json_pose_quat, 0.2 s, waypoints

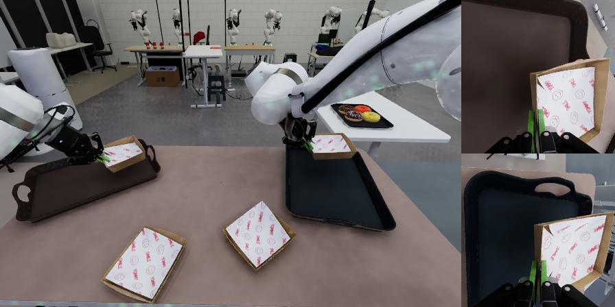R 647 -313 91, -3 -64 -77, -4 -77 64, 8. L 582 404 73, 34 -45 -83, 50 -66 56, 7. Camera 12 -30 493, 82 0 -57, 0 -100 0
{"right": {"position": [0.647, -0.313, 0.091], "rotation": [0.342, 0.939, -0.026, -0.007], "gripper": 0.008}, "left": {"position": [0.582, 0.404, 0.073], "rotation": [0.277, 0.907, 0.304, 0.093], "gripper": 0.007}}

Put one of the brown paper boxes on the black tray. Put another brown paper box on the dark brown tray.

{"right": {"position": [0.653, -0.324, 0.086], "rotation": [0.338, 0.938, -0.070, -0.023]}, "left": {"position": [0.587, 0.407, 0.056], "rotation": [0.278, 0.904, 0.310, 0.094], "gripper": 0.008}}
